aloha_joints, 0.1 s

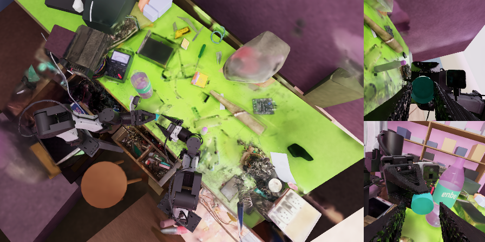R joints 24 112 44 81 -69 -3, 298 -2 489, -5 100 7, 96 3 26, 45. L joints -37 94 20 79 15 -77, 293 32 486, 61 -79 9, -24 -7 97, 29. Camera 198 -189 1506, 15 11 -98, 58 -82 0
[-0.645, 1.647, 0.356, 1.381, 0.268, -1.342, 0.31, 0.419, 1.948, 0.763, 1.412, -1.199, -0.055, 0.48]

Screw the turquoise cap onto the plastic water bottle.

[-0.645, 1.647, 0.356, 1.381, 0.268, -1.342, 0.00, 0.448, 1.959, 0.791, 1.355, -1.172, -0.085, 0.47]
